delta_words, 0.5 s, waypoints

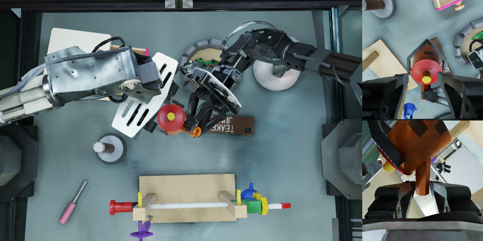R 26 663 60, -57 5 -82, 57 74 -35, 21. L -43 621 92, 11 99 -9, 50 2 87, 41. Camera 858, 0 99 12, 100 0 0

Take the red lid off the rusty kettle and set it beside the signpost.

R right 0 tipaway 0 close 21 L right 17 up 13 near 9 tipaway 4 tipleft 6 open 1
